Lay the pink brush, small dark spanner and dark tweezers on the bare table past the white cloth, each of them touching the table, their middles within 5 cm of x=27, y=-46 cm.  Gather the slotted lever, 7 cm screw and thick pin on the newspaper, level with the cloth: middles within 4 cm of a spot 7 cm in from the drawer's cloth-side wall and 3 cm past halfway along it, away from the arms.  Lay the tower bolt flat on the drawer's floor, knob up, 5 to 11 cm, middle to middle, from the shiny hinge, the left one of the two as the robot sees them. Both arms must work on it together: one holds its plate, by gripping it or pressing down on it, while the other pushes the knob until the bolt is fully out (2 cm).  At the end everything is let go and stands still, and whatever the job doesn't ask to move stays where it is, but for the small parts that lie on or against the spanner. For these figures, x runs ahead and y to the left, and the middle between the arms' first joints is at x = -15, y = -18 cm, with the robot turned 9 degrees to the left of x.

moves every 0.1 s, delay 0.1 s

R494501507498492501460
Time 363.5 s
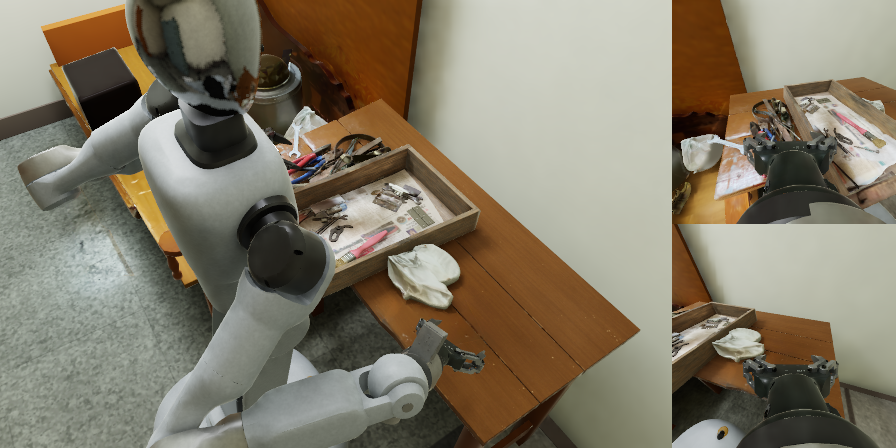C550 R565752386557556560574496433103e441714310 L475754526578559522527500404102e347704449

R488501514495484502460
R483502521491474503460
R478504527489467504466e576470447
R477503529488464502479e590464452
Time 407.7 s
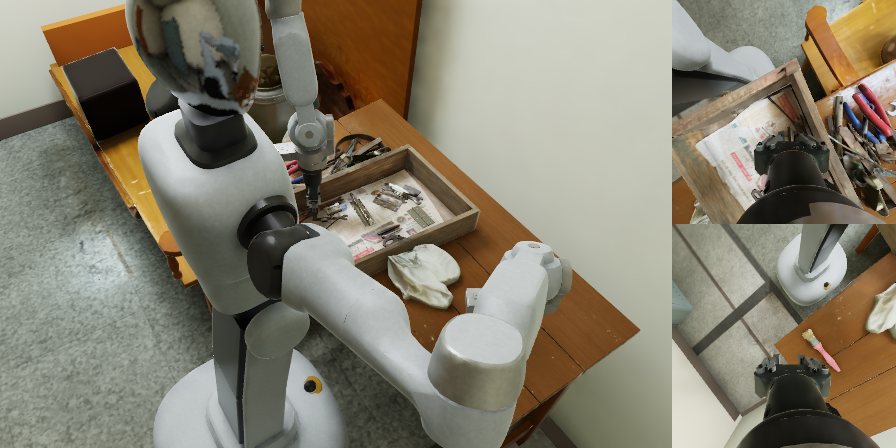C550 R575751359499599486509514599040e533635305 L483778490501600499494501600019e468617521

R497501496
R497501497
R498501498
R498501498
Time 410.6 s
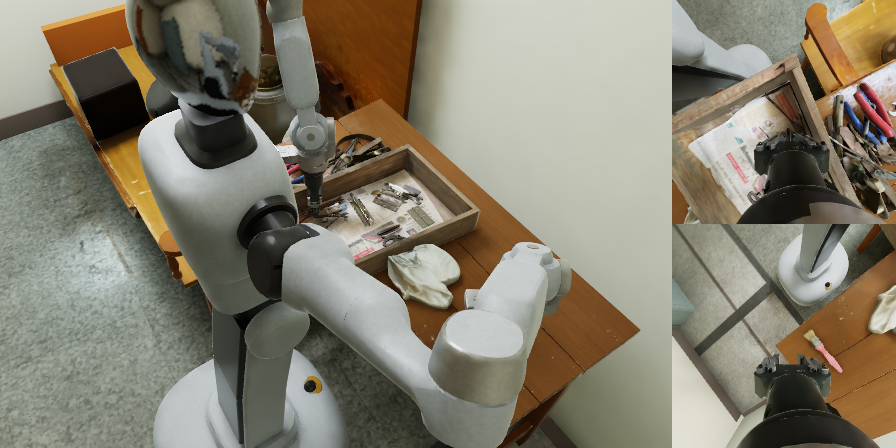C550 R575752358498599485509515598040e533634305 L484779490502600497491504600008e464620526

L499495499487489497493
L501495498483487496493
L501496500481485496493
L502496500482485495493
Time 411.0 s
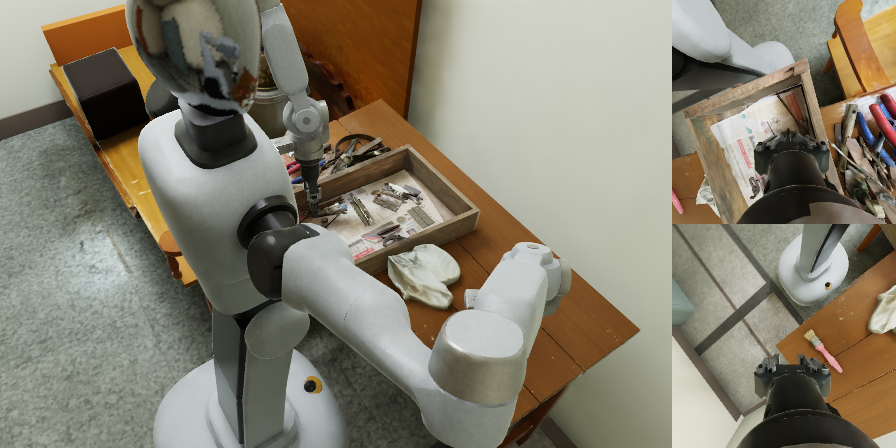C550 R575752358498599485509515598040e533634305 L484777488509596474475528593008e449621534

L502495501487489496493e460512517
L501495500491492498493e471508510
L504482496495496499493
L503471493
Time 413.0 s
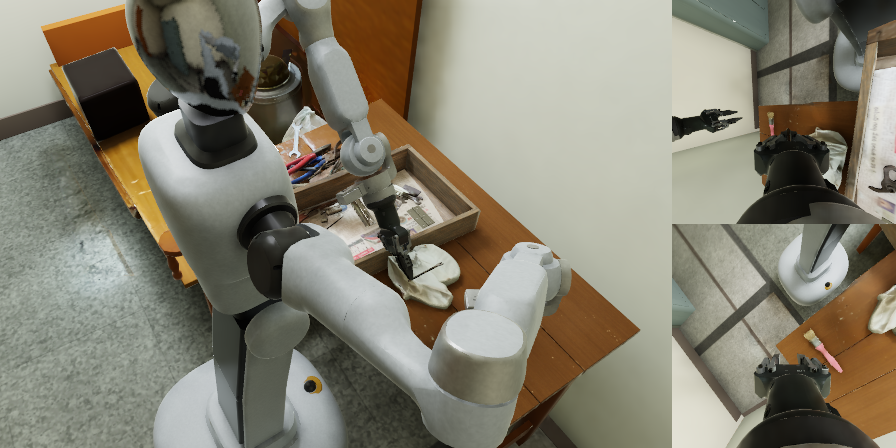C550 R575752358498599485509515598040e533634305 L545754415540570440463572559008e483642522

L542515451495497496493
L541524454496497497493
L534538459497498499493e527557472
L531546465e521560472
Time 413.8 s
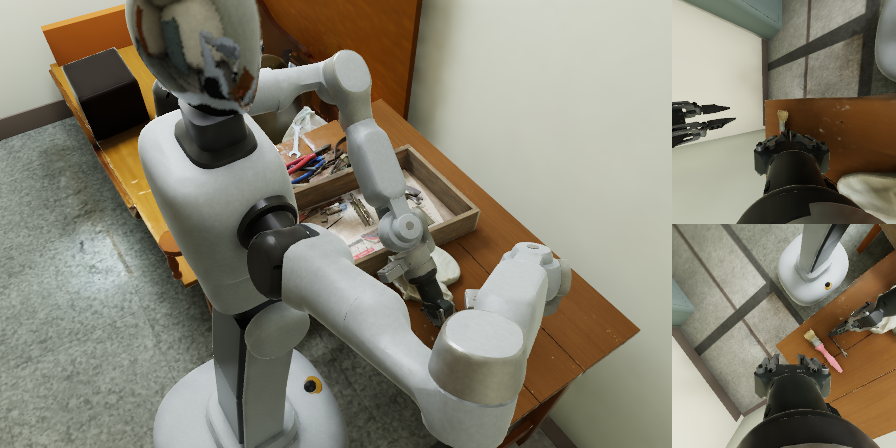C550 R575752358498599485509515598040e533634305 L567780387544564437464577553008e500677503

L506505495499500499514
L502501497499500500510
L500499498500500500508
hold
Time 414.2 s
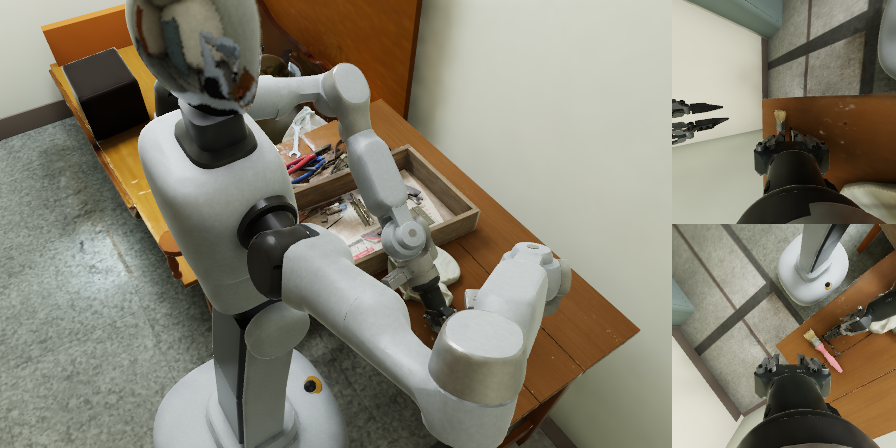C550 R575752358498599485509515598040e533634305 L569781386545564437464577553017e500683502

hold
L499500498
L499500498
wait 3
L495488506
L490477513
L486462523
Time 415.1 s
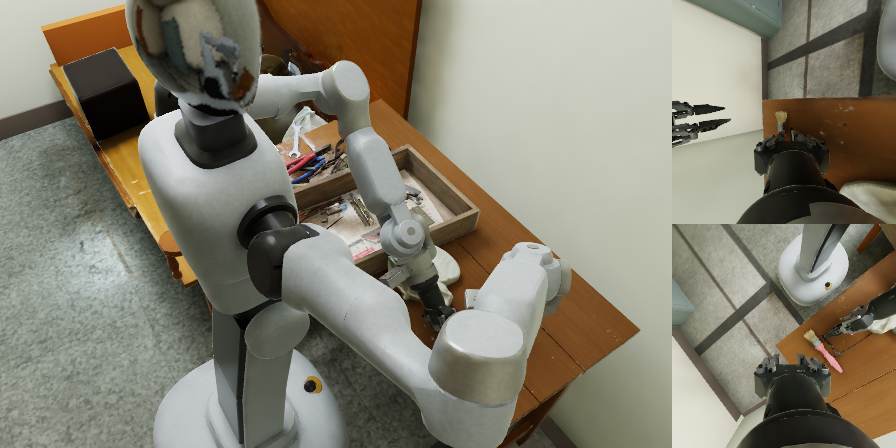C550 R575752358498599485509515598040e533634305 L567777388545564437465577553017e498678506

L480454526e485457531
L473452531501500501500e480451533
L466457535503500502500
L457471540506499505500
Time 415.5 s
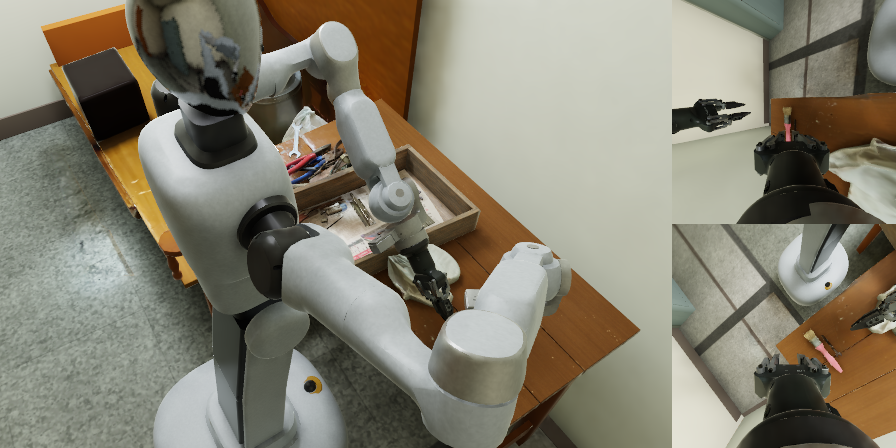C550 R575752358498599485509515598040e533634305 L558759402544566439462575554017e491662518

L453480541507498506500
L449490542508498508500
L448498544510497509500
L449500544511497508500
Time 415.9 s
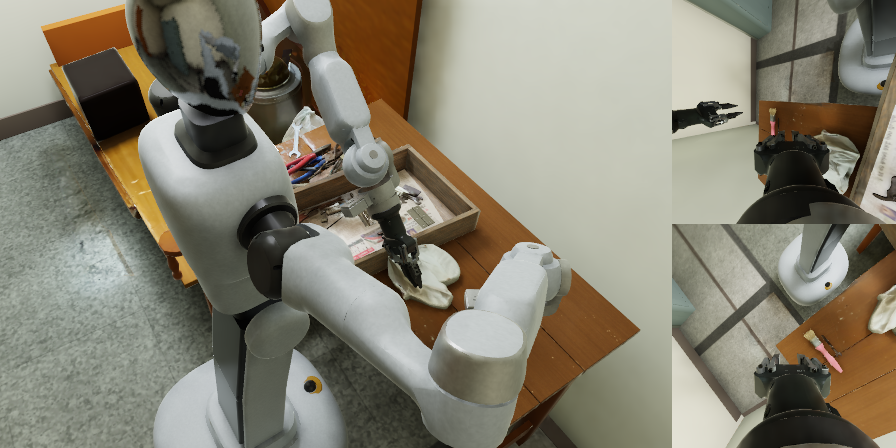C550 R575752358498599485509515598040e533634305 L540754420539577450453563561017e478648529

L448500544510497508500
L449500544510497509500
L449500544510497509500
L450500544510497509500e462484514
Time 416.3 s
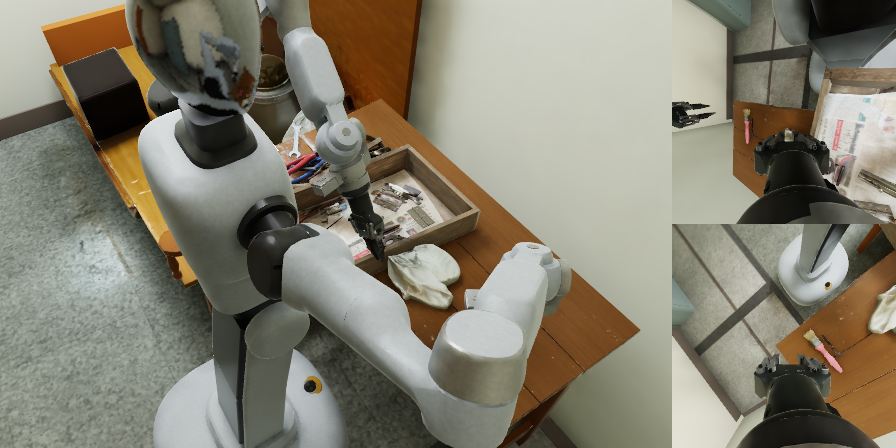C550 R575752358498599485509515598040e533634305 L520754438531588465443547568017e464639535

L449501545510496510500e460487514
L450500544509496509500
L450500544509497509500
L449500544509497510500
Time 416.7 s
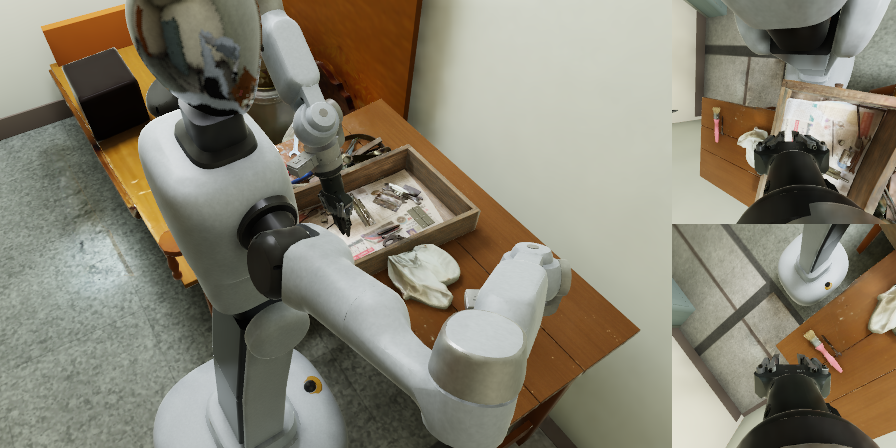C550 R575752358498599485509515598040e533634305 L499755458520596480434529570017e448633540

L450500544509496510500
L451502543509496509500
L451504543509497509500
L457520536508497508500
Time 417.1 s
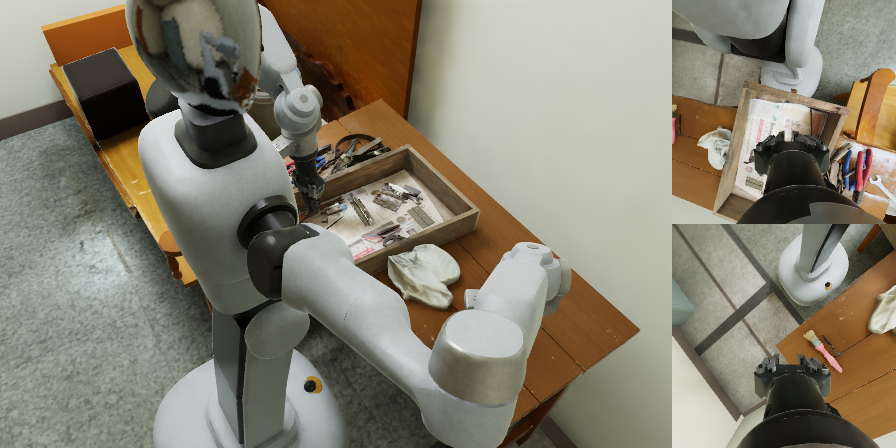C550 R575752358498599485509515598040e533634305 L479756477507600494428509569017e434631542

L465536530506497507500
L478545515502498505500
L492546505
L498535501
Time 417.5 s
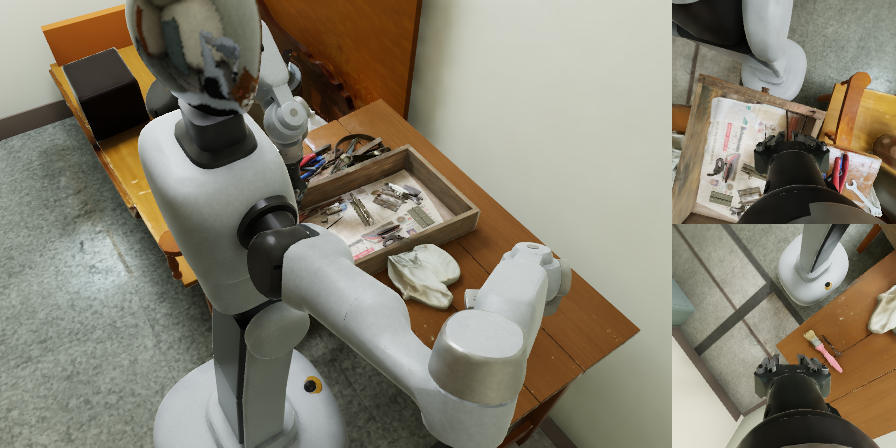C550 R575752358498599485509515598040e533634305 L471772484502600500427502568017e435635544

L498524501e516520503
L501512501e506512502
L501504501
L502500501
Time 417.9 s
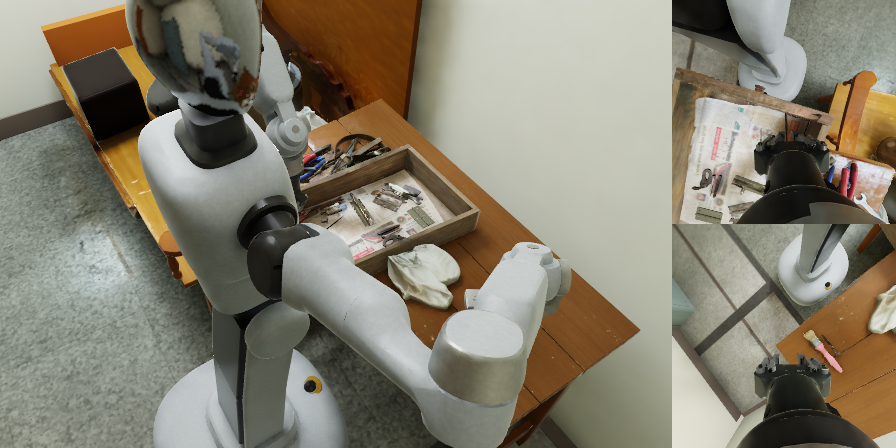C550 R575752358498599485509515598040e533634305 L470778484501600500426501568017e441641545

hold
hold
L502504500
L503508499
L502511499
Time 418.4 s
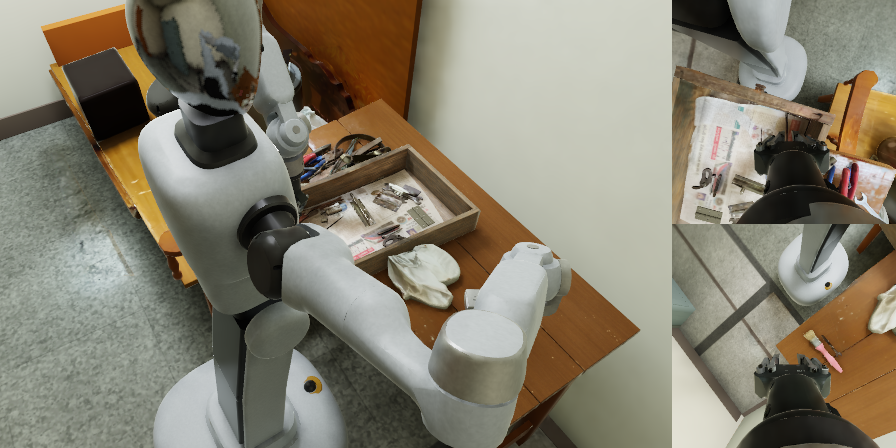C550 R575752358498599485509515598040e533634305 L471779484501600500426501567017e442642545

L501512500
L501509501
L500506501
L500503500501500500483
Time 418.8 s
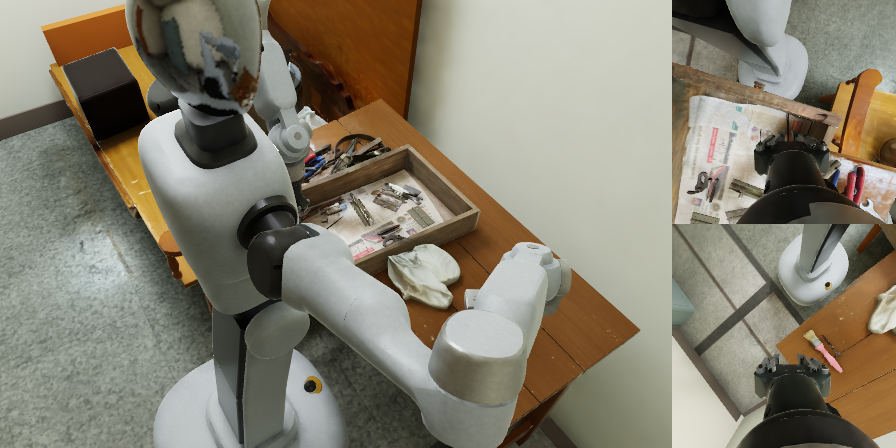C550 R575752358498599485509515598040e533634305 L471783484501600500426501567017e444644545

L500502500501500500483
L501502499500500500490
L501501499500500500495
L500501500500500500495
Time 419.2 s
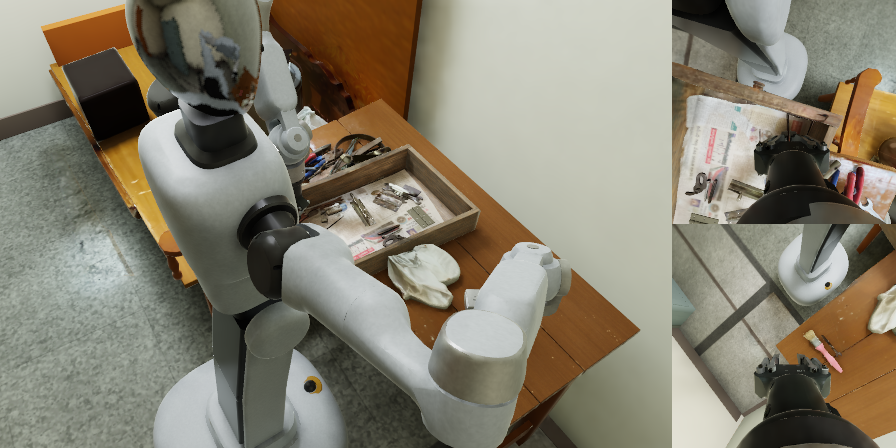C550 R575752358498599485509515598040e533634305 L471783484501600501426501567005e444644544

L500501500500500500495
hold
L502487501
L505473503
L510455502
L512444502
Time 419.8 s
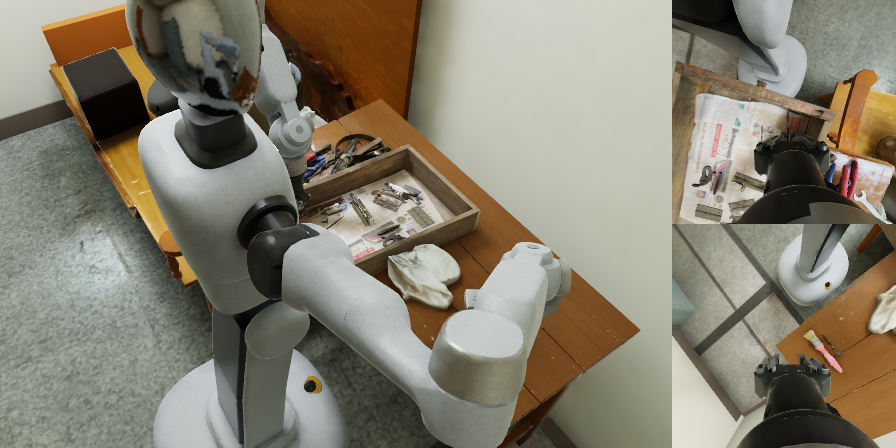C550 R575752358498599485509515598040e533634305 L473773485500600501426500567005e440638544

L527447490497502496495
L539456478494503493495e489486496
L548474467493503492495
L552489462492504491495
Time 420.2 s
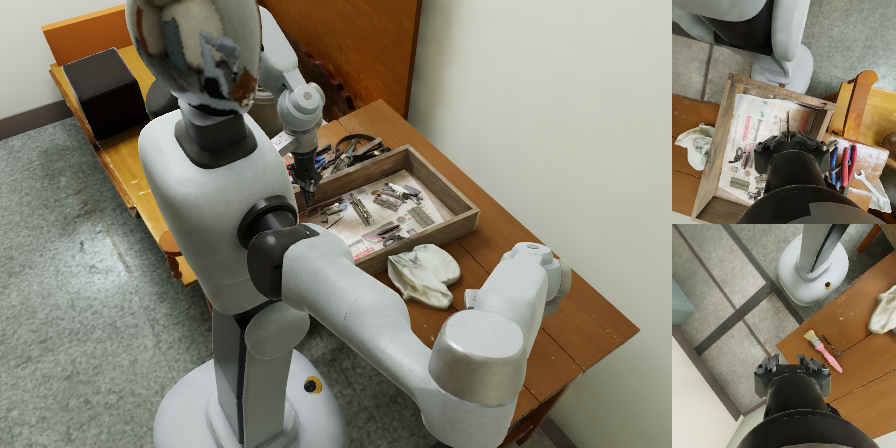C550 R575752358498599485509515598040e533634305 L486755477508599493428510569005e436631542

L552498458492504491495
L551499458491504491495
L552500458491504491495
L552500458491503491495
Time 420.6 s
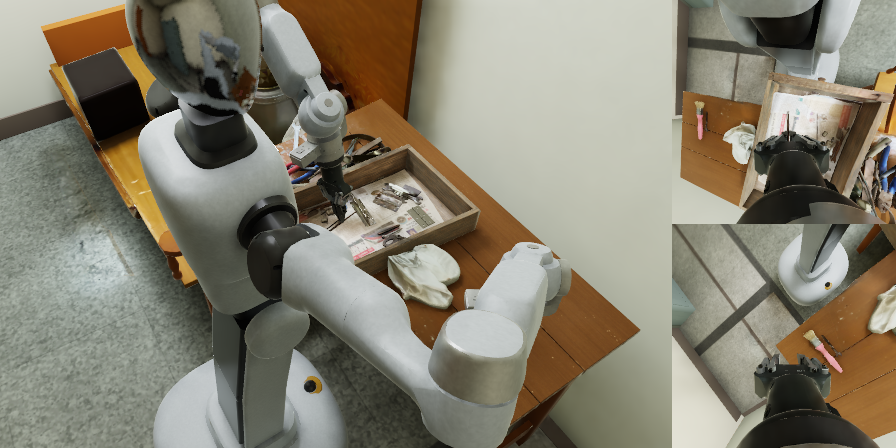C550 R575752358498599485509515598040e533634305 L507755459520596479435528570005e451634539

L552500458491503492495
L552500458491504492495
L553499458491504492495
L552499458491503492495e533525489
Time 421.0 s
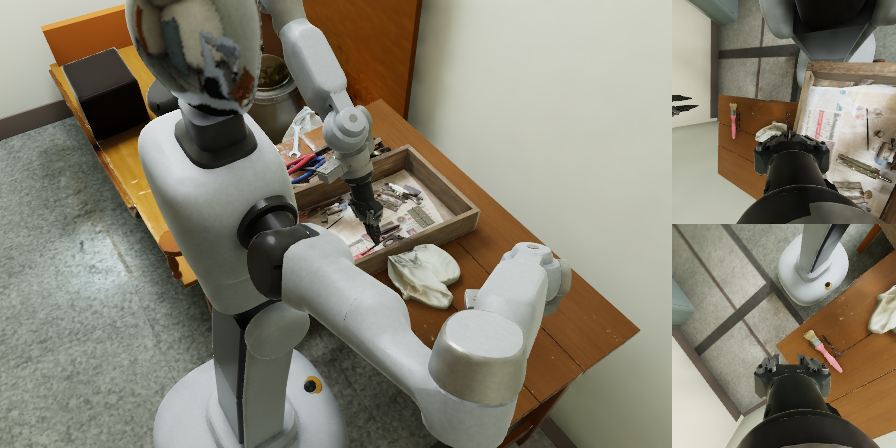C550 R575752358498599485509515598040e533634305 L528755441529589466443545569005e466641534

L553499458490503492495e531527488
L552500457490503492495
L553502458491503492495
L552503458491504492495
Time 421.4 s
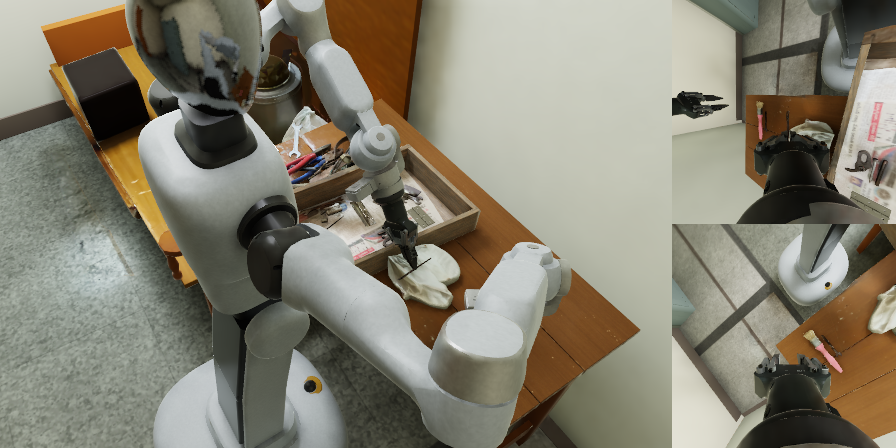C550 R575752358498599485509515598040e533634305 L549754423537580452453560564005e480651528

L549515460492503494495
L546526461493501495495
L537540465496500497495
L530548471
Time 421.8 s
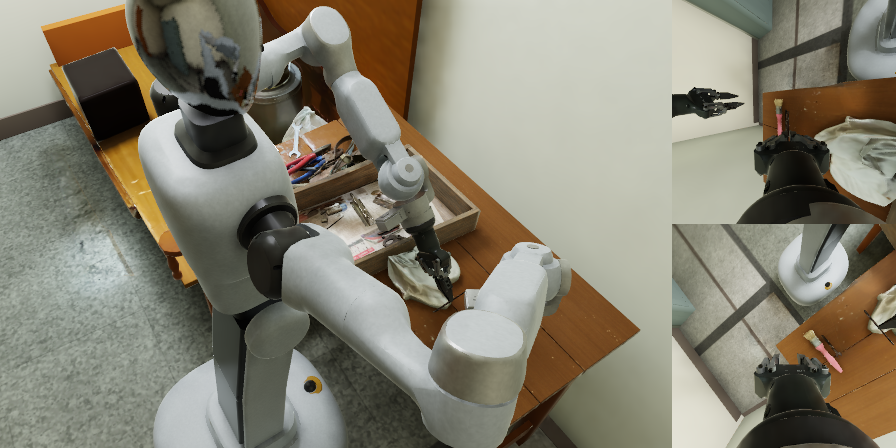C550 R575752358498599485509515598040e533634305 L566764406541571443460570559005e492664517

L521547478
L517541482
L512528489
L508518493e508505484
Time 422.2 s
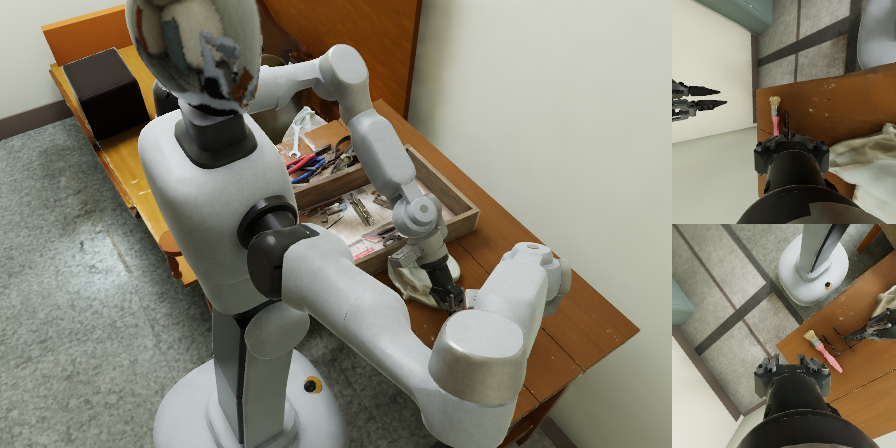C550 R575752358498599485509515598040e533634305 L572780397541572443460570559005e499675506

L506507498500500500514e506497491
L502502500500501500510
L501500501500500500507
hold
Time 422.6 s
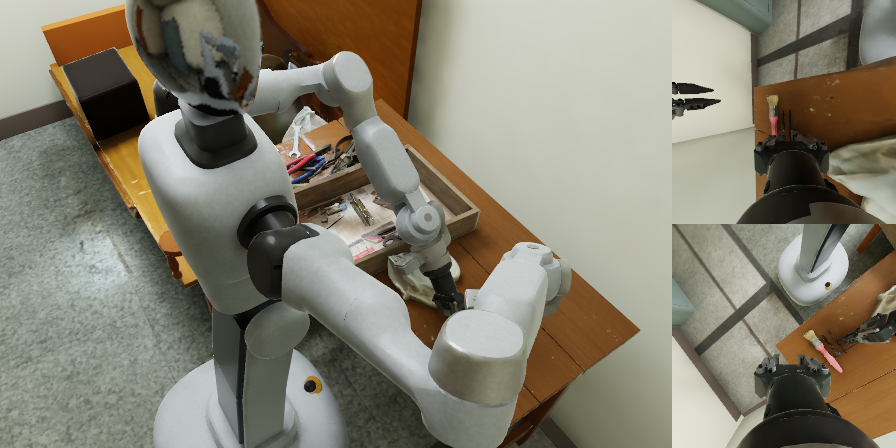C550 R575752358498599485509515598040e533634305 L574782397541571443460570559014e501676503

hold
hold
hold
L497491504500500500516
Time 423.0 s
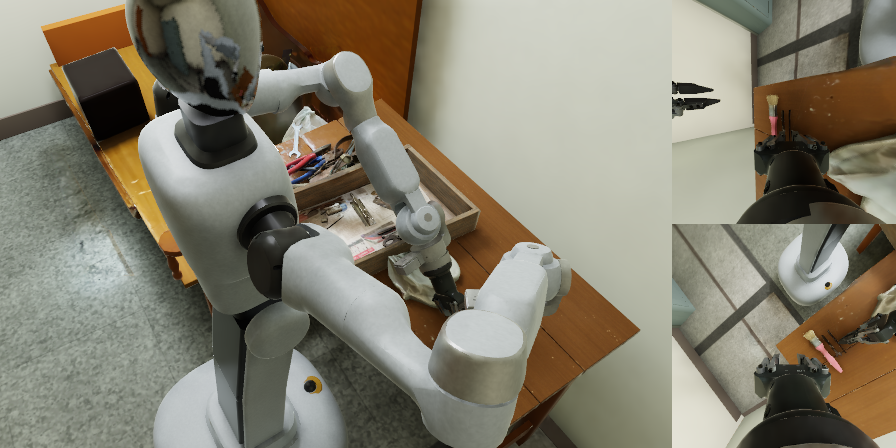C550 R575752358498599485509515598040e533634305 L574782397541571443460570559014e500675504

L494481509500500500516
L491469514500500499511
L488462514
L487465511
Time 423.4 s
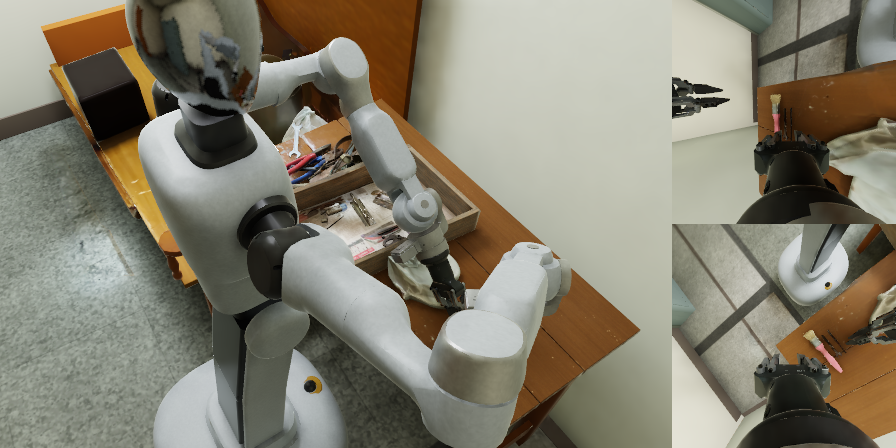C550 R575752358498599485509515598040e533634305 L571771402541571444460570559029e498669509

L489471509
L492482506
L496487504
L497494501
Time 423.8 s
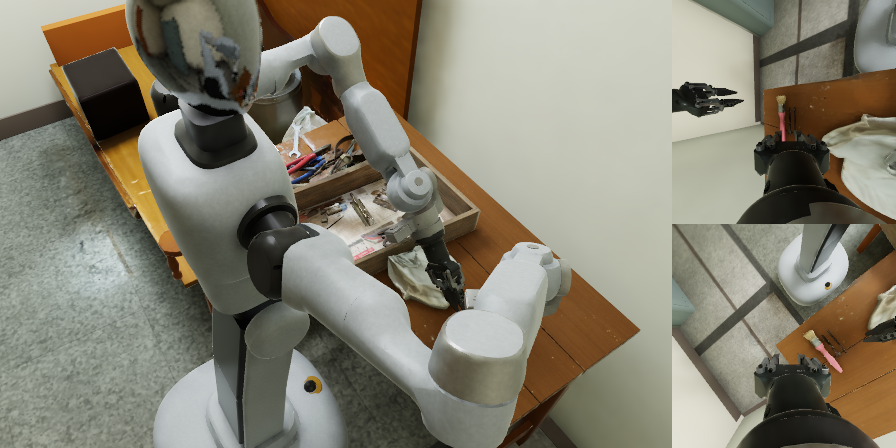C550 R575752358498599485509515598040e533634305 L568763405541571443460570559029e494662514

L499497500
hold
hold
hold
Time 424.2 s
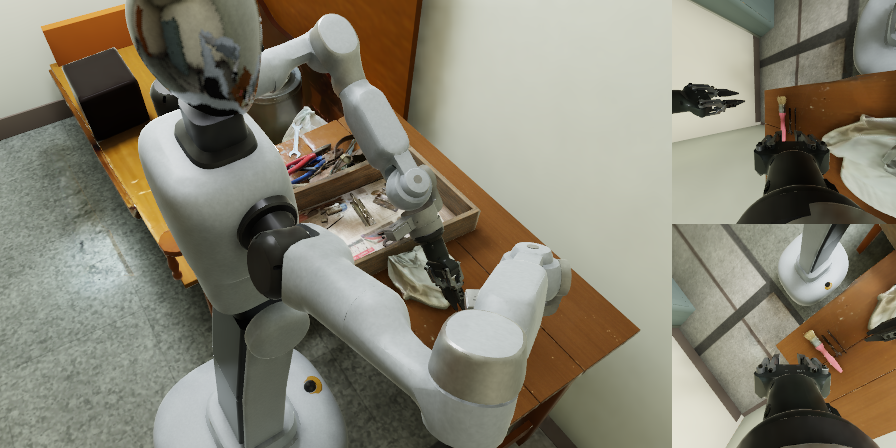C550 R575752358498599485509515598040e533634305 L568762405541571443460570559029e494662515

hold
hold
hold
hold
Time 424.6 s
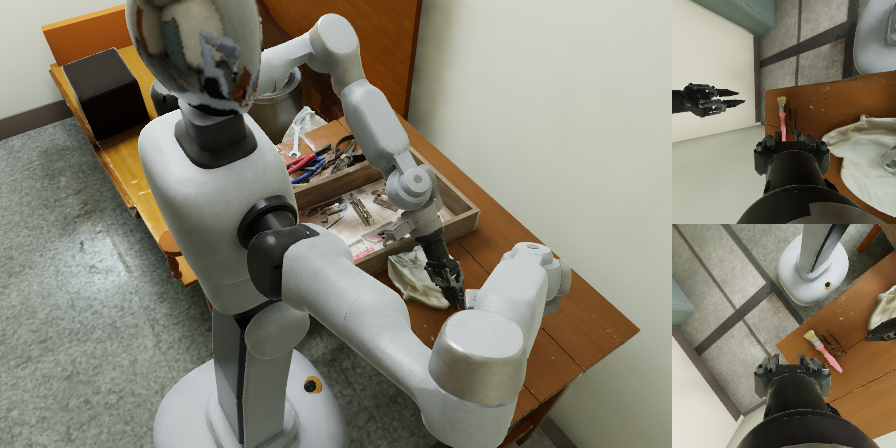C550 R575752358498599485509515598040e533634305 L568762405541571443460570559029e494662515

hold
hold
hold
hold
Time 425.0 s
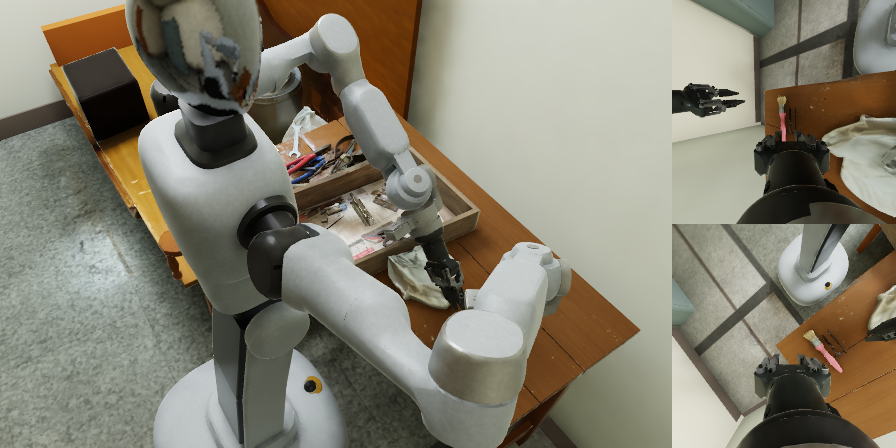C550 R575752358498599485509515598040e533634305 L568762405541571443460570559029e494662515

hold
hold
hold
hold
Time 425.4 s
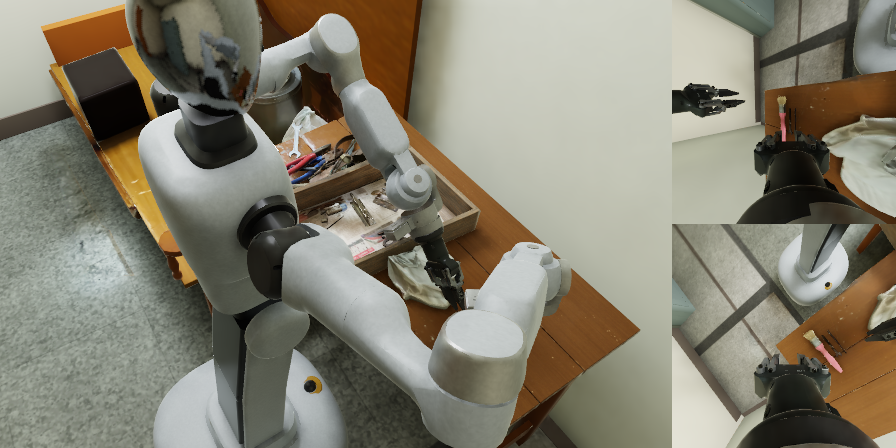C550 R575752358498599485509515598040e533634305 L568762405541571443460570559029e494662515

done
